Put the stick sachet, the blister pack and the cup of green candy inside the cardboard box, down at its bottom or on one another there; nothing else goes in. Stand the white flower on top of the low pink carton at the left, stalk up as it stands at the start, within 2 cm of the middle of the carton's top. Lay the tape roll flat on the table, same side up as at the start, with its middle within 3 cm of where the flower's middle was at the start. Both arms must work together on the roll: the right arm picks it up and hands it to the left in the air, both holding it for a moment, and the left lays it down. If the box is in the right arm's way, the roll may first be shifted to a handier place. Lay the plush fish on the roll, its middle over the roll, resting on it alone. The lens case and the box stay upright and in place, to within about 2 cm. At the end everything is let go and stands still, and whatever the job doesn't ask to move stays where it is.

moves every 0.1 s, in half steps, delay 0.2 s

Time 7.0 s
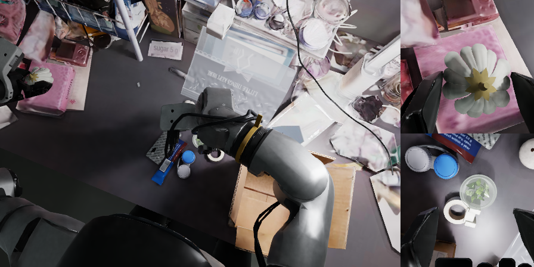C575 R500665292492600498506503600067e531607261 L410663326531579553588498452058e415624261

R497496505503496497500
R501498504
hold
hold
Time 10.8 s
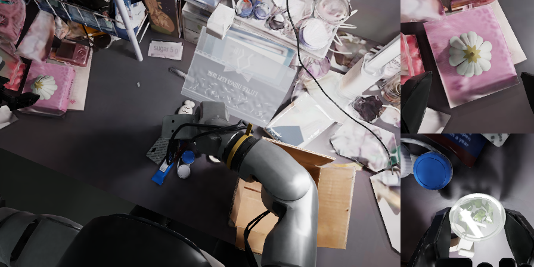C575 R500677292495600500504500600044e528614260 L405657318530581550588497453076e411620254

L500480510508500500500
L500480510508500500500
L500484510506500501500
L499492506
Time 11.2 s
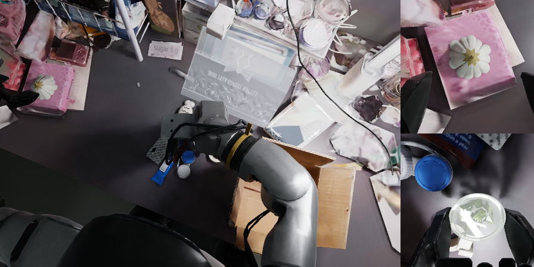C575 R500677292495600500504500600044e528614260 L405656318530581551588497452076e410620254

L498496502
hold
hold
hold
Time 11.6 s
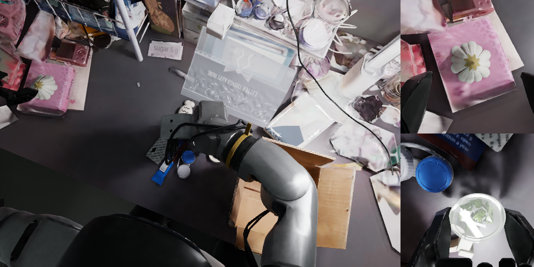C575 R499677292495600500504500600044e529613260 L405654319530579553588499452076e410620255

hold
R500464502500496502490
R501428504503492503490
R506388509510480506490
R508370510514472509490
R510360508519466512490
R506358501523462513490
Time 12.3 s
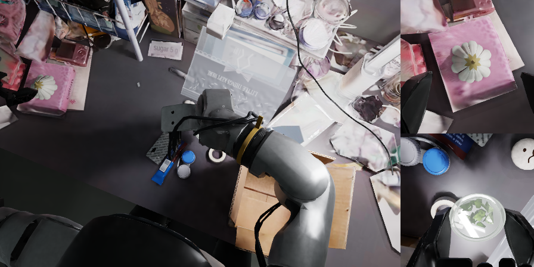C575 R501666294494600503500497600044e532607261 L405654319530579553588499452076e410620255

R518358488526460515490
R525358476528460514490
R550380450527458510490
R570400429528458506490
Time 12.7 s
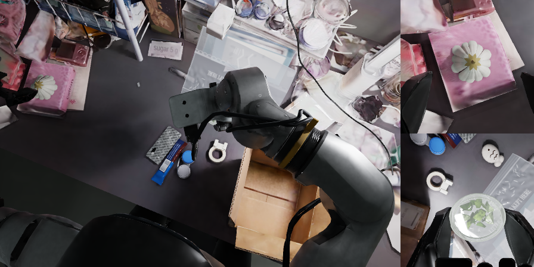C575 R505640296486598515481482597044e543593256 L405654319530579553588499452076e410620255

R584458407518458500490
R581506396509458496490
R566550403498460490490
R553568416491460488490
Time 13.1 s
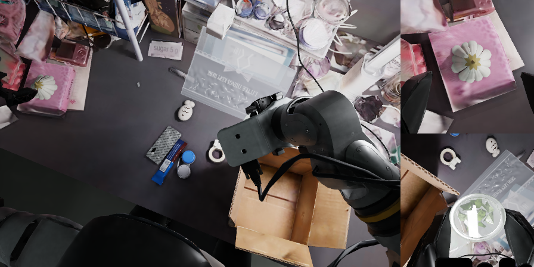C575 R522623283477594525461467586044e559588235 L405654319530579553588499452076e410620255

R537588447489464486490
R536600467489472488490
R532608480490476490490
R535610482492480490490
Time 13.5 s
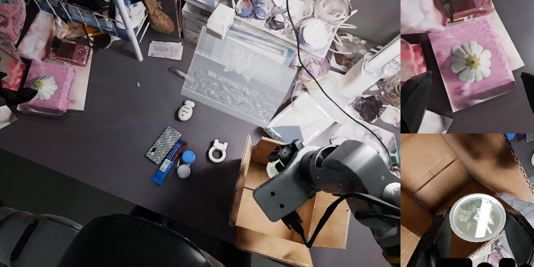C575 R531636269478596514441475577044e564592222 L405654319530579553588499452076e410620255

R528612486494480491490
R524612486494480491490
R509612496496480493490
R500612502498482492490
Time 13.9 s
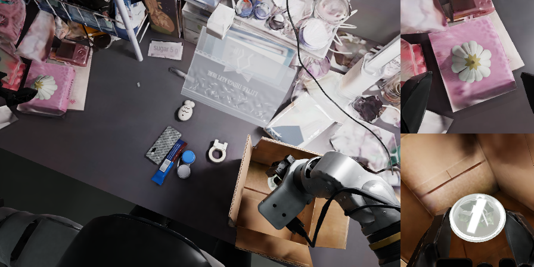C575 R534653266480598507431481570044e564599223 L405654319530579553588499452076e410620255

R493592506501486494490
R493570506501488494490
R498540502499494496514
R503524495500498498514
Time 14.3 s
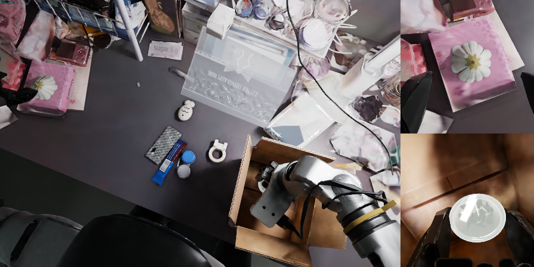C575 R533673267483598505422483560044e562610229 L405654319530579553588499452076e410620255

R506512492498502498510
R502508491
R503506493
R503504493
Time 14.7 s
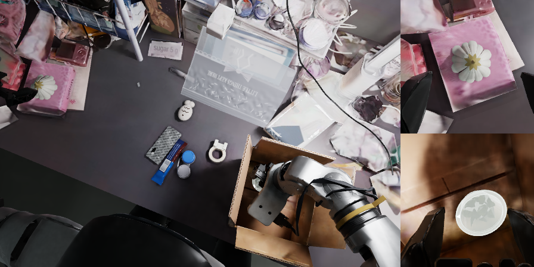C575 R533676268484599505420484558057e561612230 L405654319530579553588499452076e410620255

R503504493
R501504494
R501502496
hold
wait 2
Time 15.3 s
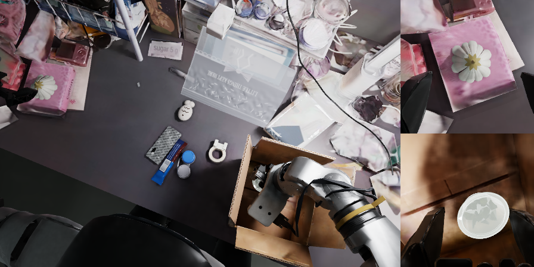C575 R533677267484599504420484559057e561612230 L405654319530579553588499452076e410620255

R508474490498502502500
R515446484497506503500
R513418487499506504500
R505406495501504506500
R501398496504504509500
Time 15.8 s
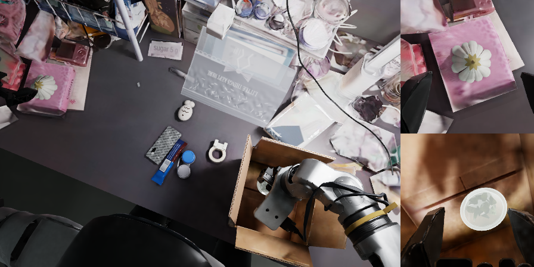C575 R536673265485599503422486561057e563610228 L405654319530579553588499452076e410620255

R495394497507504511500
R485388507511504514500
R477384517514504517500
R466384532517504521500
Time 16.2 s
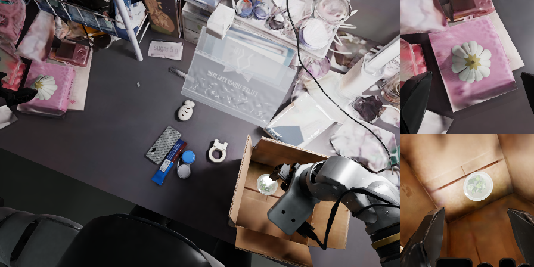C575 R538654264482598506425483564057e564600222 L405654319530579553588499452076e410620255

R460384540519504522500
R435396548520504524500
R414408554518502527500
R392428555511500520500
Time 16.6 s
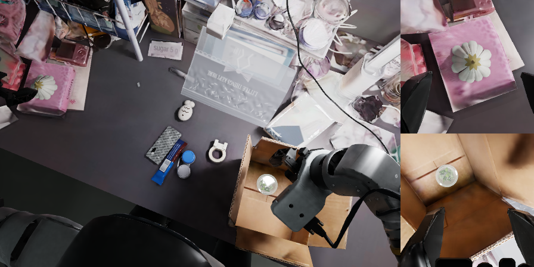C575 R532634270472595516428468562057e564594223 L405654319530579553588499452076e410620255

R379442556505500515500
R375478553497502505496
R376508551491502496500
R384540549489504480495e407480607
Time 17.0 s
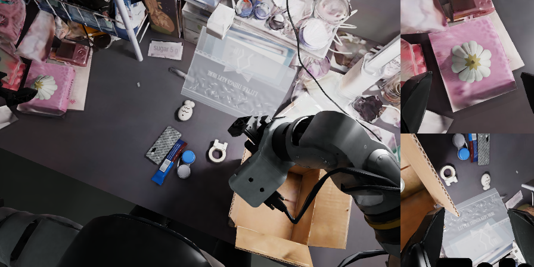C575 R512622279461590521430457557056e559592236 L405654319530579553588499452076e410620255

R392558547491508471500e386480595
R404582538494508462500
R413598534497508458500
R433612531504506452500
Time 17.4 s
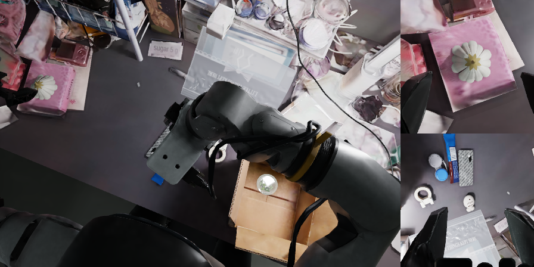C575 R488629284472595512424470557051e541590255 L405654319530579553588499452076e410620255

R447620530509506449500
R473618527513504448500
R491610523515502449500
R507578521514504460500
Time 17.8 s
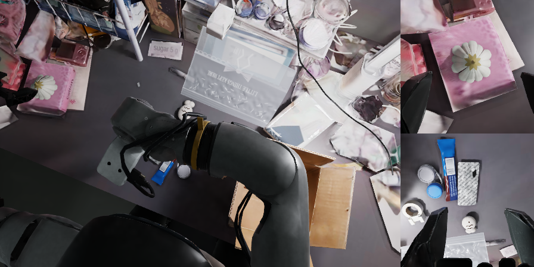C575 R474648285496600509418492556051e518595263 L405654319530579553588499452076e410620255

R514554515511504469500
R514522517510504481500
R511508514508502490500
R507498513505500497500
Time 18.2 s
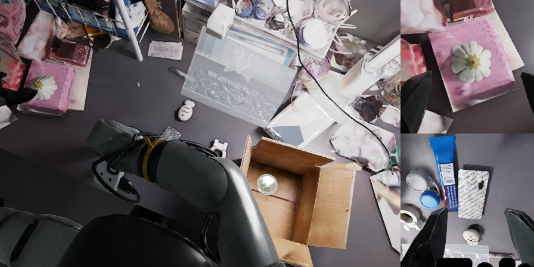C575 R471665285521597514417510555051e501604260 L405654319530579553588499452076e410620255

R504498507
R504498507
R504498507
R502498508
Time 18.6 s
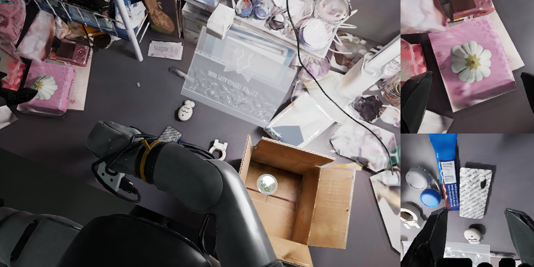C575 R472665285524596515417511555051e500604259 L405654319530579553588499452076e410620255

R501500506
hold
hold
hold
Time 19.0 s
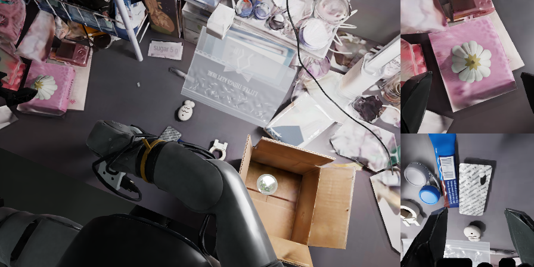C575 R472665286524596517418511555051e500605259 L405654319530579553588499452076e410620255

hold
R506522507500502502500
R511542514501506504500
R514554515
R513550513
R513540513
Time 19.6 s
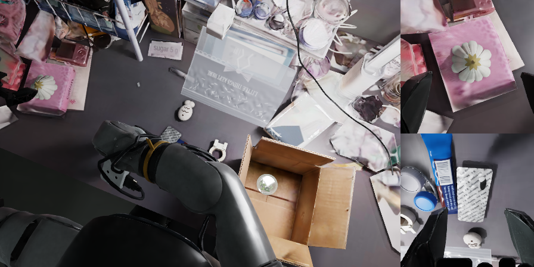C575 R473669287523596516418510556051e501607259 L405654319530579553588499452076e410620255

R513532511
R510524510
R508520506
R505510505
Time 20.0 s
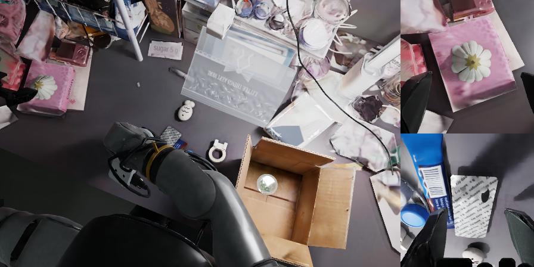C575 R475677289522596516419509558051e499613257 L405654319530579553588499452076e410620255

R505504503
R502502502500498498476
R502502500500498498476
R504500501500500498487
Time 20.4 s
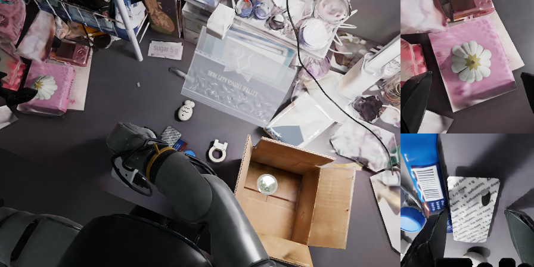C575 R475679289522596516419509558046e498614256 L405654319530579553588499452076e410620255

R502500498500500498491
R502500500500500500491
R502500500500500500491
R500490498
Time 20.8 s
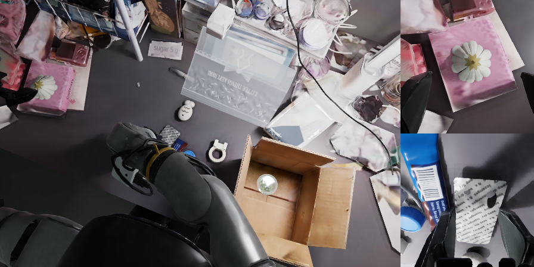C575 R476679290523596516419509557037e498614256 L405654319530579553588499452076e410620255

R498480500
R498484498
R495494495
R497500495
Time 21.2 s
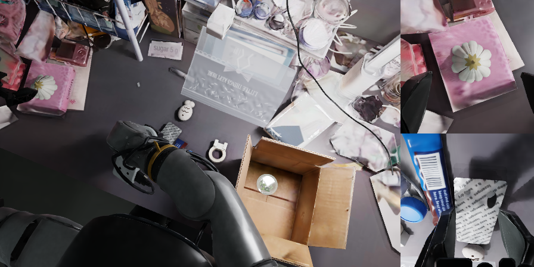C575 R476677290524595518418509557037e499613257 L405654319530579553588499452076e410620255

hold
hold
hold
hold
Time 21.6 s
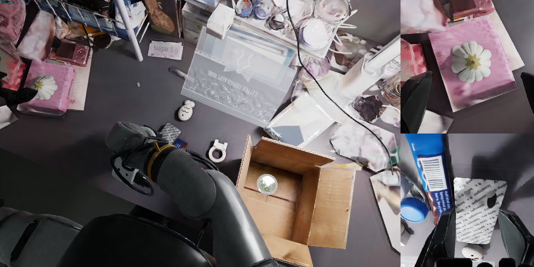C575 R476677290523596518418510556037e499613257 L405654319530579553588499452076e410620255

hold
hold
R498470500
R498440502500496500490
R528414516499490506490
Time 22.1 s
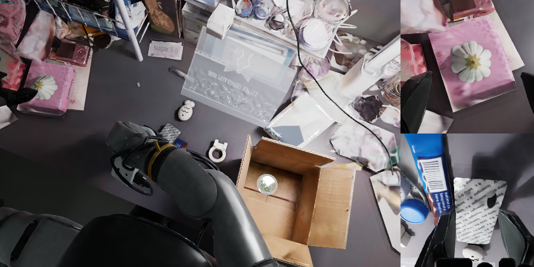C575 R476677290523596517418509557037e500613257 L405654319530579553588499452076e410620255

R555408526499482513490
R575402524500478516490
R569402507500472518490
R565394487502476520490
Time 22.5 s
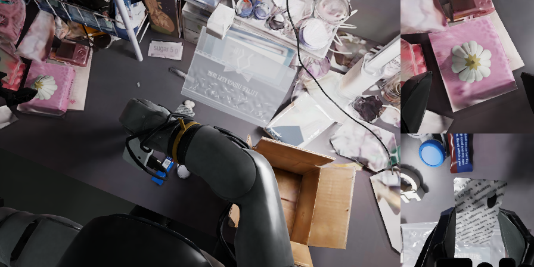C575 R486661297520596520417506556037e513600262 L405654319530579553588499452076e410620255

R560388476505478521490
R550386456505480523490
R545384445505482523490
R548398422503486524490
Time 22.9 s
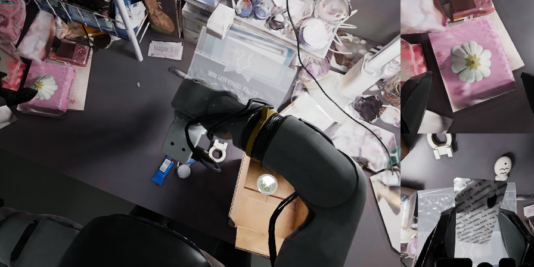C575 R502641296508597524412495548037e535587258 L405654319530579553588499452076e410620255

R551412407501490522490
R555450389494496520490
R553480381489498517490
R555522389478504511490
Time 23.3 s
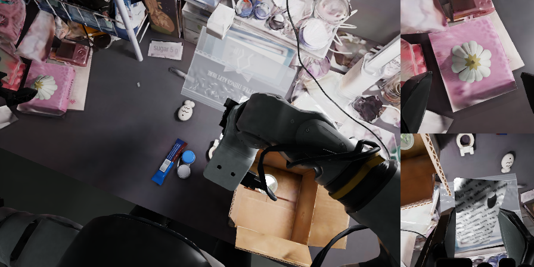C575 R515624283495596526413483547037e552580241 L405654319530579553588499452076e410620255

R553548400471506507490
R547578434466510502490
R543596462467514499490
R536604488472514496490
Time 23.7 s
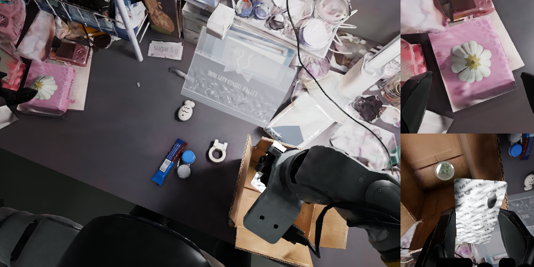C575 R526626267489598516417482553037e560581224 L405654319530579553588499452076e410620255

R537604500479518497490
R532606505483520496490
R530608506485520495490
R526606506488520494490
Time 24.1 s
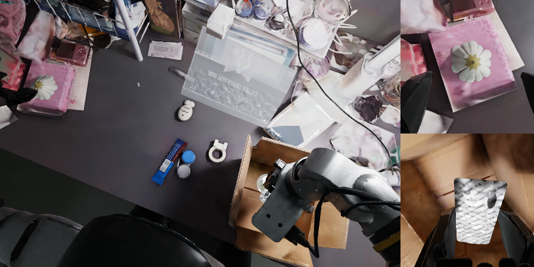C575 R532646260490599495424495564037e562589226 L405654319530579553588499452076e410620255

R526606506492520494490
R522586507496516493490
R518568506499512494490
R512538506499508496514e499530504
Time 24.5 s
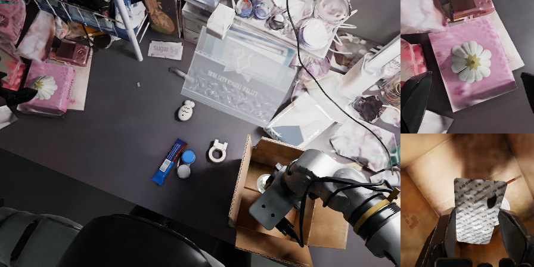C575 R535663260490599488431502572037e562596232 L405654319530579553588499452076e410620255

R507518505502504498514e500520500
R502502510504500499509
R500498510
R499498506
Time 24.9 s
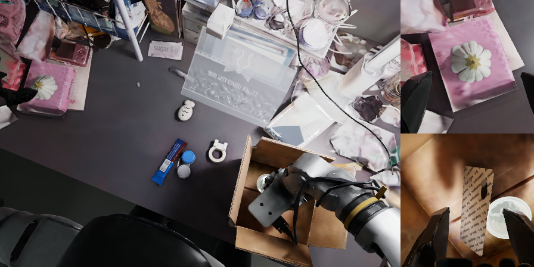C575 R537673260492599486435505576048e562602233 L405654319530579553588499452076e410620255

R497498505
hold
hold
hold
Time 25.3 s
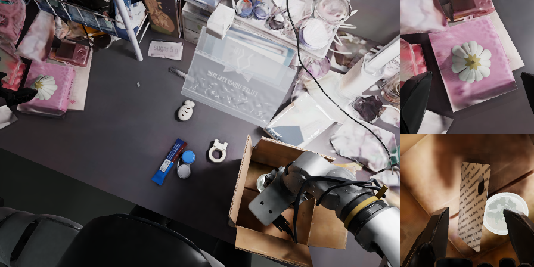C575 R537672261492599487435505576049e562602233 L405654319530579553588499452076e410620255

hold
R496472501503498503500
R493446504506496507500
R488418503509494512500
R481408498510494516500
R480398504514494515500
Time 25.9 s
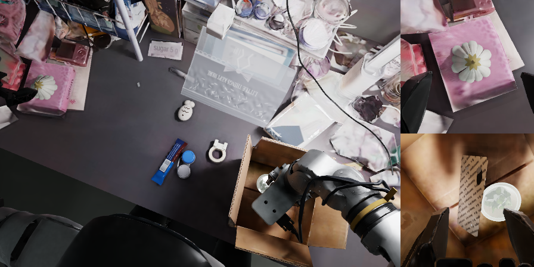C575 R538667262492599491434502575049e562599231 L405654319530579553588499452076e410620255

R478394511516494517500
R476390522518496516500
R475388526518498516500
R457388536520498518500
